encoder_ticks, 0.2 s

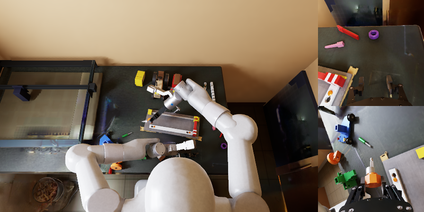R joints 83 5 -110 -43 90 52 54, 451 94 117, -32 64 -70, 67 -37 -64, 30. L joints -56 28 103 -99 -49 9 1, 309 -143 43, 17 -83 -52, -99 -15 -7, 46. Camera 36 52 1191, 42 0 -91, 0 -100 0
2991,2111,792,1556,3067,2634,2665,30,1411,2367,3225,922,1486,2155,2060,46

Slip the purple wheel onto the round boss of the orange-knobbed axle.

2991,2111,792,1556,3067,2634,2665,0,1417,2287,3214,1011,1464,2143,2011,48
